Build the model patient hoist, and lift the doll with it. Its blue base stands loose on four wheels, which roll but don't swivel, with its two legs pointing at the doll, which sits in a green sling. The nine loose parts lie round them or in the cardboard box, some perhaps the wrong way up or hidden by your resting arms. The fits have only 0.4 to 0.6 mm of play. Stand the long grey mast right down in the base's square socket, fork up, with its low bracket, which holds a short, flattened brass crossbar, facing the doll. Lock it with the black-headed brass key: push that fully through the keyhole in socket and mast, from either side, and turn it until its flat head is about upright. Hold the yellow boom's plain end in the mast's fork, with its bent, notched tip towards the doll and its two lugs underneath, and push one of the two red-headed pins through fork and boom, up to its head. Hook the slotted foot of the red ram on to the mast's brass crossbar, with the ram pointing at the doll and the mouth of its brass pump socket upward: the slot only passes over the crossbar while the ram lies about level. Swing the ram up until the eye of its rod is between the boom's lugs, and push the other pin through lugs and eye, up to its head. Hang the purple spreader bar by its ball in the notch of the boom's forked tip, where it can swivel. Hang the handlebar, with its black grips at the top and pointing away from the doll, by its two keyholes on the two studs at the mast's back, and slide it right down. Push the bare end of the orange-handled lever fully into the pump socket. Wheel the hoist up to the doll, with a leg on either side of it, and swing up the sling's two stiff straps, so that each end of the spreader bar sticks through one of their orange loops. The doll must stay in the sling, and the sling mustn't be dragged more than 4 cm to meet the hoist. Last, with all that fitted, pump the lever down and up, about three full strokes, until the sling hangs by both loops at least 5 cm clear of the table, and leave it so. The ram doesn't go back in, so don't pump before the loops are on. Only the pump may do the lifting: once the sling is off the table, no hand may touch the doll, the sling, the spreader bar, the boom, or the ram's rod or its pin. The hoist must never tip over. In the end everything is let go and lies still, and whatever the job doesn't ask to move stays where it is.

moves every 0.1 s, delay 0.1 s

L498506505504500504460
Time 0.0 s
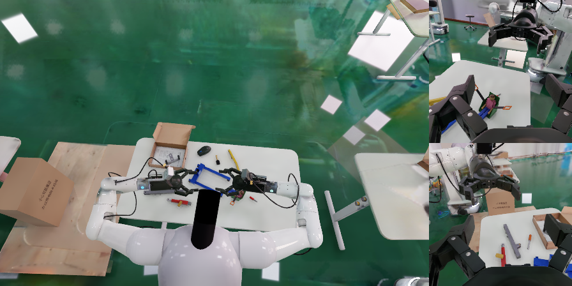C559 R499775363403511520521507598095e601769294 L483780363599511510511488401095e375770305

L496512510509500508460
L493521517516502513460
L491527522521503517474
L489531528525505520485e499481522
L489534530527508523494e500480524
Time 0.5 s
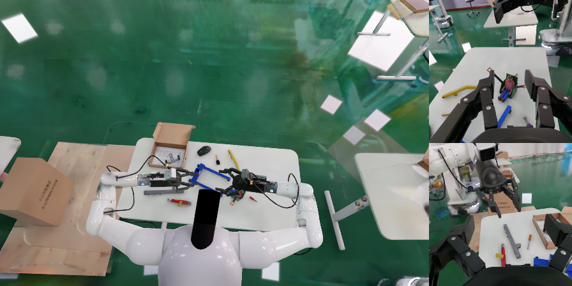C559 R499775363403511520521507598095e601769294 L480789369596526512509511401044e375767309

L485533533528510524500
L486531533529512523500
L488533529527515523500
L489533528526517523500
L489531528525519522500e511485525
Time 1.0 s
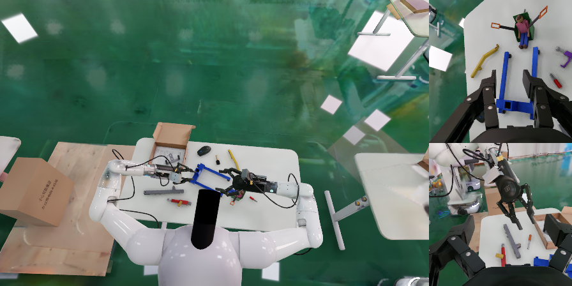C559 R499775363403511520521507598095e601769294 L472811385579560515470558424038e379759323

L488532526524520522500e510485522
L486529528523521522500
L488529525523524522500
L488530522521526522500
L487530519519526522500
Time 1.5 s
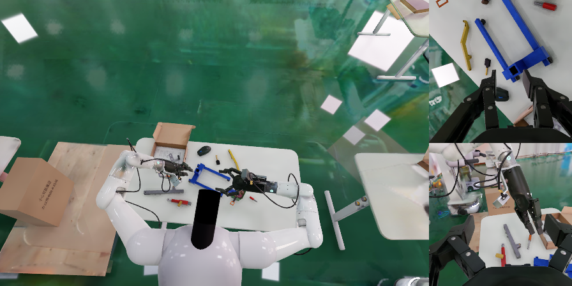C559 R499775363403511520521507598095e601769294 L463829398556581518423559474038e386754334

L487528518517528521500
L487528516517530521500e513493514
L485527513515530520500e511493511
L483524510513532520500
L480522505510532519500
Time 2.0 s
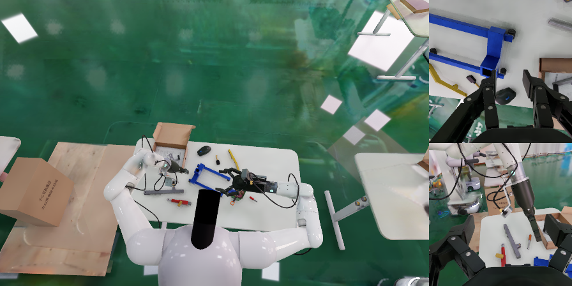C559 R499775363403511520521507598095e601769294 L454845405532592521410523537038e393752340

L480521499508534519500
L475516487504534517500
L472511476500535515500
L468508468497534512500
L464508465495533511500
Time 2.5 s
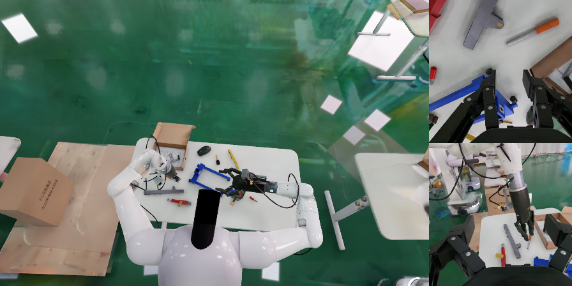C559 R499775363403511520521507598095e601769294 L442854399515598514451495587038e396751343

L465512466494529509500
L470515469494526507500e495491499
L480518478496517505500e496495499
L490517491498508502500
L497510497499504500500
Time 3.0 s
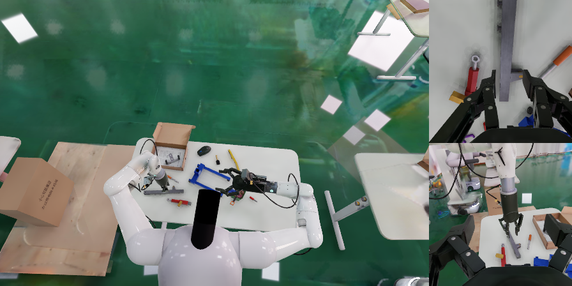C559 R499775363403511520521507598095e601769294 L427862385505600501495499600038e393748342

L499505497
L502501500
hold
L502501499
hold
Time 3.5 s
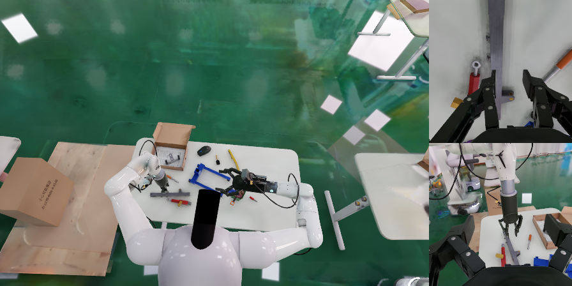C559 R499775363403511520521507598095e601769294 L427863384505600500497500600038e394749342

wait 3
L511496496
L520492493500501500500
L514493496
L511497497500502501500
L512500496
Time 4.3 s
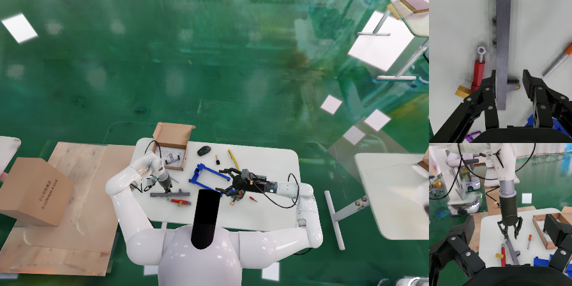C559 R499775363403511520521507598095e601769294 L433862381505600500497500600038e395748343

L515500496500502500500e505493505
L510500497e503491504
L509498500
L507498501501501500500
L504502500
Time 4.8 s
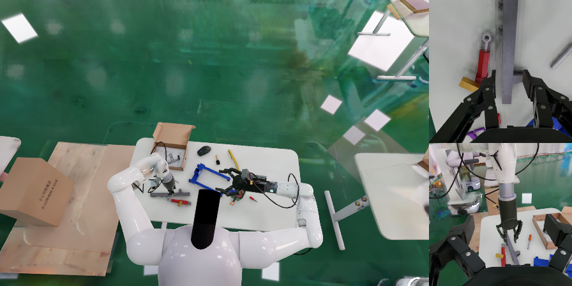C559 R499775363403511520521507598095e601769294 L438862379505600499499501600038e397747345

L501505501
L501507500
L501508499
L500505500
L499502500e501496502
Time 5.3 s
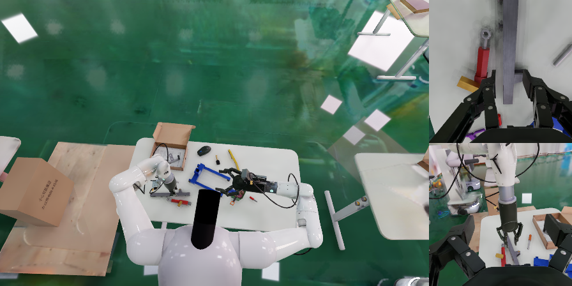C559 R499775363403511520521507598095e601769294 L440864379505600500500500600038e398748345

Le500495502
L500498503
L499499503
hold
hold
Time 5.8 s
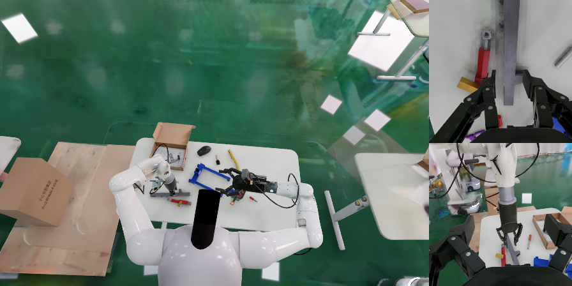C559 R499775363403511520521507598095e601769294 L440865379505600500499500600038e398747345

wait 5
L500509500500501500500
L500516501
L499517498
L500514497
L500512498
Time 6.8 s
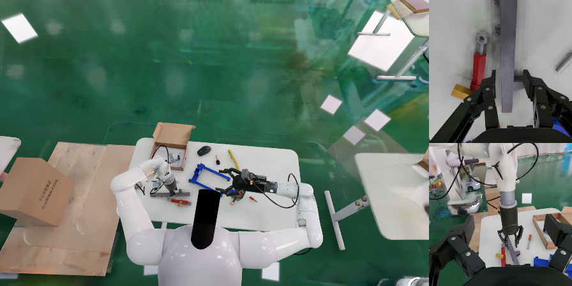C559 R499775363403511520521507598095e601769294 L439870380505600500500500600038e399750345

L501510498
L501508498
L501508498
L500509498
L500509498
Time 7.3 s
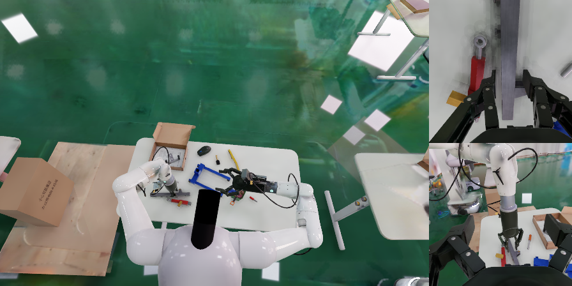C559 R499775363403511520521507598095e601769294 L440874380505600500500500600038e400752345

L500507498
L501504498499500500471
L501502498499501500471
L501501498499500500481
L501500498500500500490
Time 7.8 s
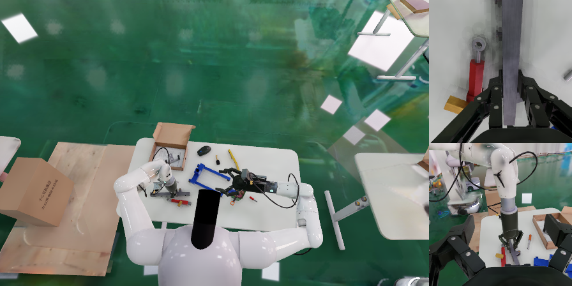C559 R499775363403511520521507598095e601769294 L439876380504600500501500600020e401753345

L501500498500500500490
L500501499500500500490
L499501500
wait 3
L501487501500496498490
L502474502500493497490
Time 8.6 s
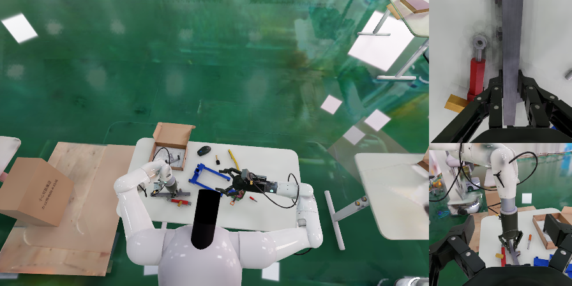C559 R499775363403511520521507598095e601769294 L440875379505600499500501600020e400753344

L505466508500483492490
L508464513500475488490
L508467514499468485490
L510470514499465483490
L510475514497464481490
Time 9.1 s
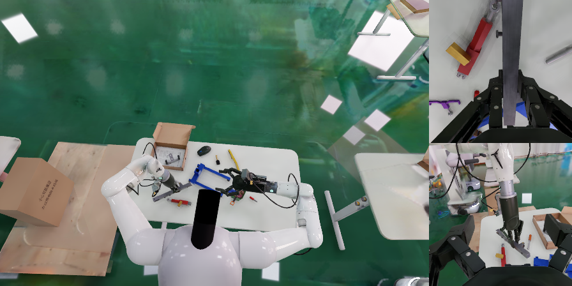C559 R499775363403511520521507598095e601769294 L445859384524597503460507591020e389748339

L508479512496464480490
L508481512494464480490
L508483510493466479490
L508486510493470480490
L507489508493473482490
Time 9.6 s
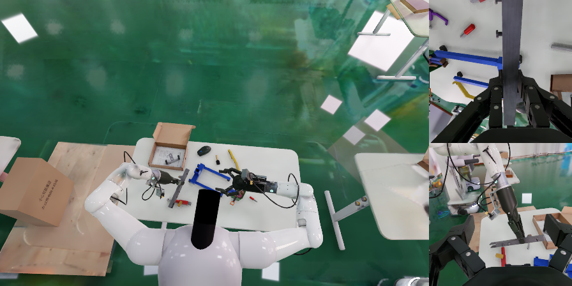C559 R499775363403511520521507598095e601769294 L451849391551584519421537549020e376750324

L509489509491473480490
L510487510490472477490
L509488511488470475490e492518470
L510490509487470474490e494520469
L512493506486471472490
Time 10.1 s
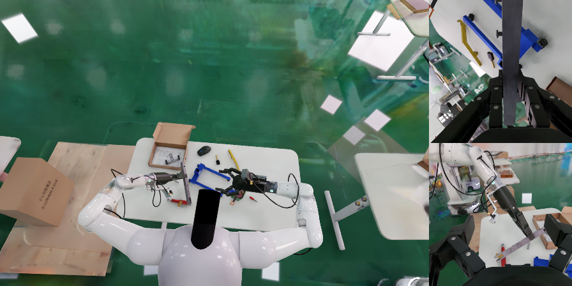C559 R499775363403511520521507598095e601769294 L457841398567564537432573499020e371757311

L513494505485473471490
L512493507485474470490
L515493507484475469490
L516494506483476467490
L518492506484477466490
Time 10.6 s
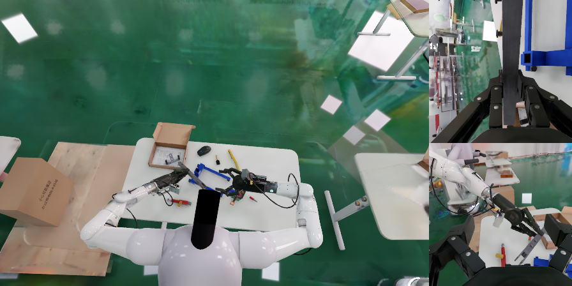C559 R499775363403511520521507598095e601769294 L462835404571539558488589456020e373769297

L519493507484479465490
L519493507484480465490
L518491509485481464490
L519490509486482463490
L518492508487484466490
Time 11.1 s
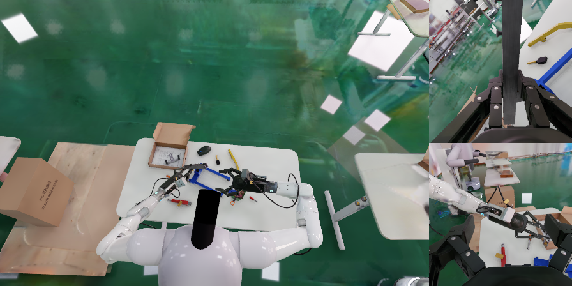C559 R499775363403511520521507598095e601769294 L468831410562517577556559442020e386787285

L516493507489486470490
L514493508490488472490
L514494508491489472490
L510500507493491478490
L510504505494493484490
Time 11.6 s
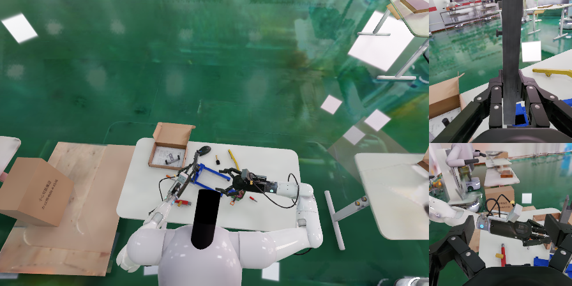C559 R499775363403511520521507598095e601769294 L473830414548507588587512452020e404799278

L506500503497496491490
L504496502500499496490
L501495501
L501494502
L501493502
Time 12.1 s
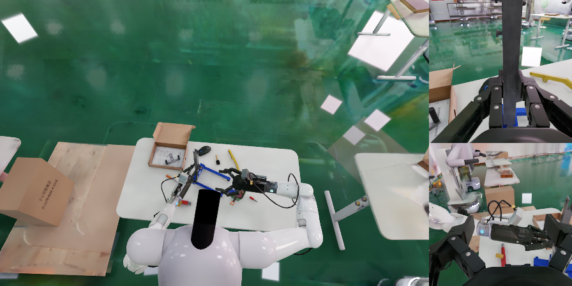C559 R499775363403511520521507598095e601769294 L475833414544506589590501455020e410802276

L501493502
L501495501
L501496501
L501497501
hold
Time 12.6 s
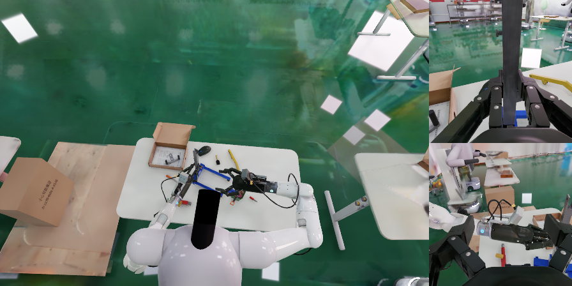C559 R499775363403511520521507598095e601769294 L475831415545505589589501455020e410802276

hold
hold
hold
L499503500
L499506500
L499508500
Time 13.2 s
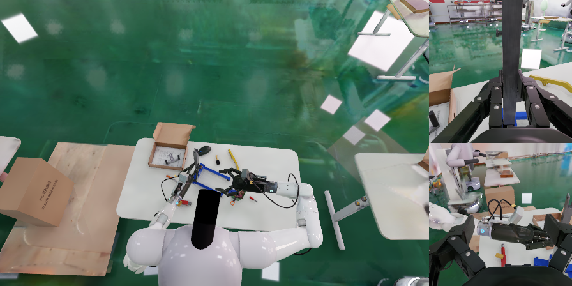C559 R499775363403511520521507598095e601769294 L475831415544505589590501456020e411802277

L501504500
hold
hold
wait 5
L500502499
L500503499
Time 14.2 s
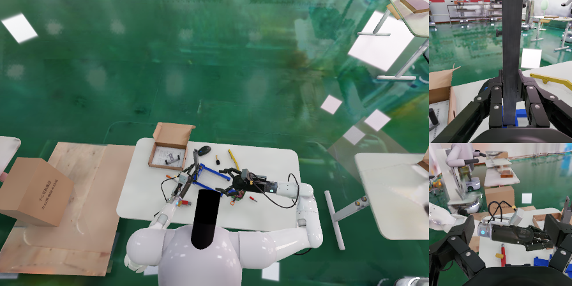C559 R499775363403511520521507598095e601769294 L475833415544505589590500455020e411802277

L500505499
L500505500
L500506500
L500506500
L501505500e497499506
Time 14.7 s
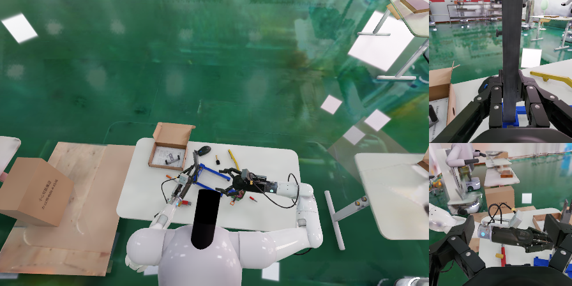C559 R499775363403511520521507598095e601769294 L475835415544505589590500455020e412802278

L501506500e497499506
L499507500
L498506501
L499506501
L499507500
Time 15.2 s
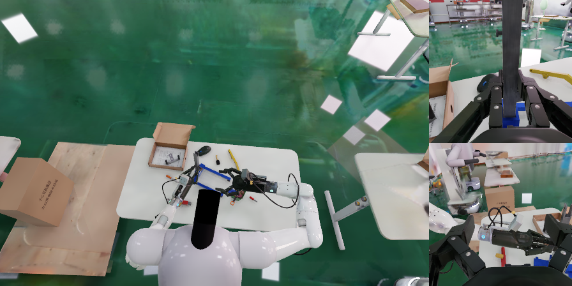C559 R499775363403511520521507598095e601769294 L476838414545505589589501455020e412802280

L499506500
L499506501
L499507501
L499506500
L499506500
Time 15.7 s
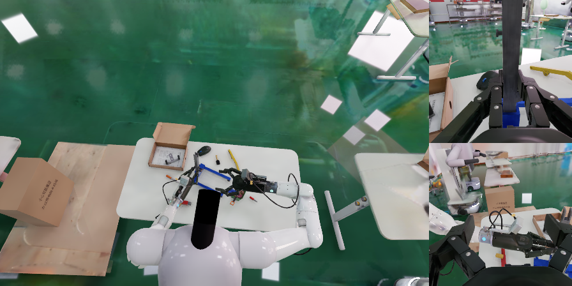C559 R499775363403511520521507598095e601769294 L476841414545505589589501455020e413803282

L499507500e499500508
L499506501e498499508
L498506501
L498507500
L499506501
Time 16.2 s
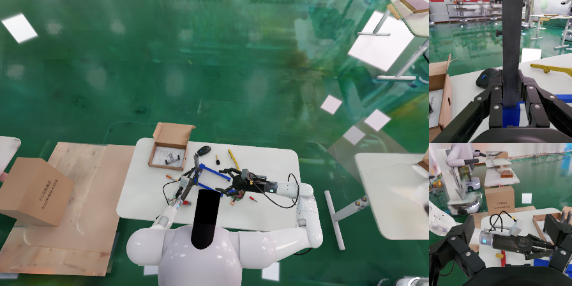C559 R499775363403511520521507598095e601769294 L476844414545504589589501455020e414803285

L499504501
L499504500
L498504500
L498504500
L498504500
L499504500
L499504500
L498504500
R499506507497503501460 L498504500
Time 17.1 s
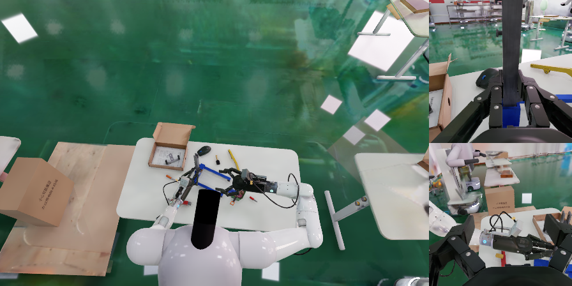C559 R499775363403511520521507598095e601770294 L476844415545504589589501455020e415803285

R499513514494506502460 L499504500
R498525525488510504460 L499504500
R497533533484514505477 L499504500
R497541537482515505489 L499504500
R497544538481515504500 L499504500
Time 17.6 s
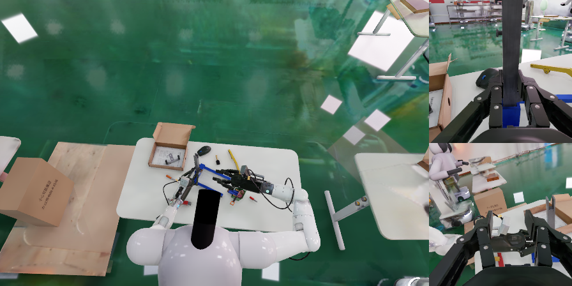C559 R499785376407510534536526590045e599774291 L476844415545504589589501455020e415803286

R498545540480514502500 L499504500
R498544540480513500500 L499504500
R500544541481512496500 L499504500
R501541541482511494500 L499504500
R504540541483510490500 L499504500
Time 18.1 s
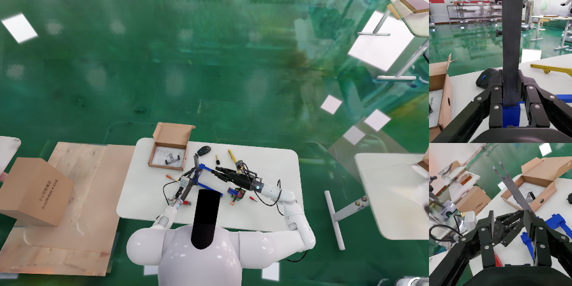C559 R499811395417527549555557561043e596776295 L476844415545504589589501455020e415803286

R504540540484509486500 L499504500
R508536540487508480500 L499504500
R509534539489506476500 L499504500
R510533539493505471500e474462566 L499504500
R508532537496504468500e458467567 L499504500
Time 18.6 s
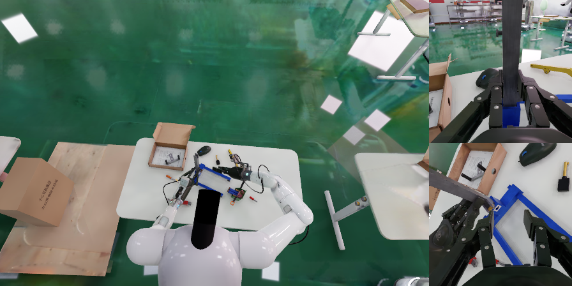C559 R503838410440566546580552530043e592765316 L476844415545504589589501455020e415803286

R505533536502504469500 L499504500
R500534535507504471500 L499504500
R496538526509502478500 L499504500
R492536523511500484500 L499504500
R494532515508500491500 L499504500
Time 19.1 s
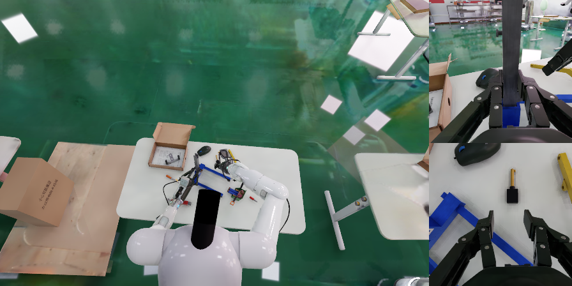C559 R510858427483582554598507520043e570762338 L476844415545504589589501455020e415803286

R491525507504499496500 L499504500
R494512504 L499504500
R496505500 L499504500
R497501500 L499504500
L499504500
